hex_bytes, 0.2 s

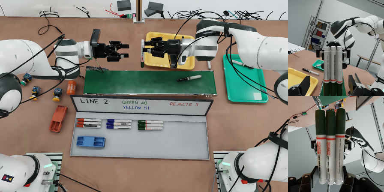R 25 790 549, -100 -1 -1, 1 -34 -94, 50. L -57 820 543, 100 -1 1, 1 -35 -94, 76. Camera 1092, 3 94 34, 100 -3 0

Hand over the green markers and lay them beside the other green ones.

7FB7FB7FB800800800E277FF7FF81F80080080024B
